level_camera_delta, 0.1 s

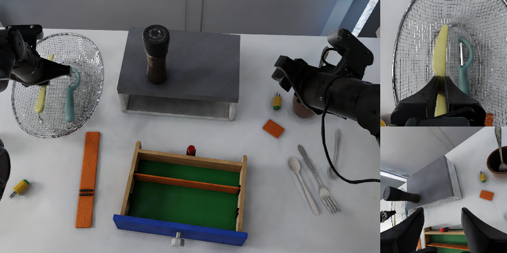R 197 577 414, -32 69 65, 79 58 -22, 54. L -325 769 547, -1 94 33, 100 0 3, 11. Camera 861, 2 87 48, 100 -3 0

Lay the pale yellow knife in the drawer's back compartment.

R500500500500500500500 L502497499500501500489
